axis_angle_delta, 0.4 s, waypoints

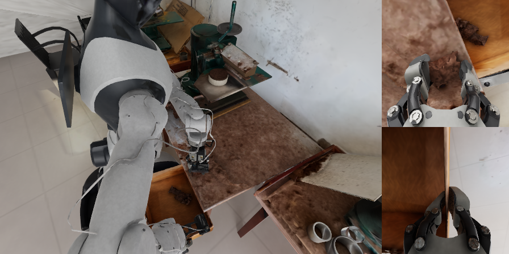R 43 -450 -74, 25 6 -97, 8 -100 -4, 5. L 177 -208 21, -14 -41 -90, -93 36 -2, 49. Camera 22 -578 822, 20 61 -77, 95 -32 0

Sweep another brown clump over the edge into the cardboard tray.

right position: 0.0 0.0 0.0; rotation: -0.41 0.90 0.14 0.1; gripper: 0.0
left position: -5.7 -2.6 0.0; rotation: -0.18 0.10 -0.98 19.6; gripper: 3.9
